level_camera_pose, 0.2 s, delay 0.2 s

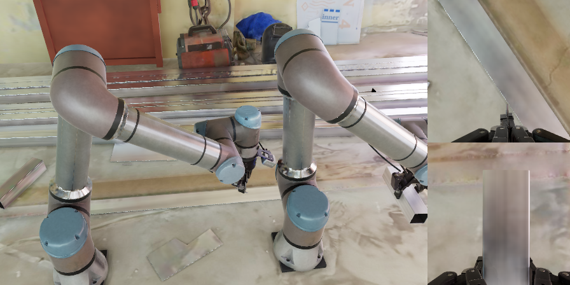R 630 897 805, -1 100 0, 100 1 5, 52. L 97 915 848, 0 100 0, 47 0 88, 3. Camera 1000, 0 64 77, 100 0 0
R658724451499600500600501505052 L524729462500600500547500588003

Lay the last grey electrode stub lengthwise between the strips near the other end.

R657724451499600500600501505011 L529738504499600500508500600000
